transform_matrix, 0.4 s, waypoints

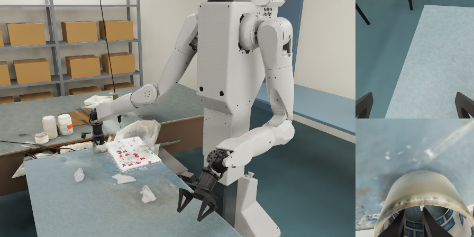R 303 -757 32, 0 2 -100, -44 -90 -2, 19. L 592 292 228, 79 8 -61, -3 -99 -17, 90. Base. Head -55 55. Camera 1240 877 882, -67 -66 -34, -70 71 0
right matrix: 0.900 -0.435 -0.005 0.303 -0.435 -0.900 0.019 -0.757 -0.013 -0.015 -1.000 0.032; gripper: 0.019
left matrix: 0.610 -0.028 0.792 0.592 -0.150 -0.985 0.081 0.292 0.778 -0.168 -0.605 0.228; gripper: 0.090
base: 0.000 0.000 0.000
head: -0.961 0.968

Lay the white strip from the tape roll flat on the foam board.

right matrix: 0.900 -0.437 -0.009 0.298 -0.437 -0.900 0.014 -0.760 -0.015 -0.009 -1.000 0.016; gripper: 0.011
base: 0.000 0.000 0.001
